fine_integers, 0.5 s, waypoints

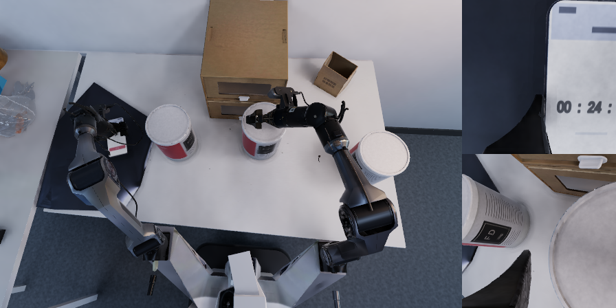R 389 -49 230, 32 63 -71, 35 -77 -53, 99. L 386 511 58, 16 5 -99, 28 -96 -1, 75. Camera -1 4 958, 34 5 -94, 5 -100 -3
38863,-4857,23017,-24129,-3021,-5594,9918,38574,51117,5768,-30688,-4419,-2551,7468

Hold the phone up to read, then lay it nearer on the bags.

38568,-4847,22034,-24278,-2908,-5185,9980,38798,49141,19540,-27552,-3928,-9920,6334
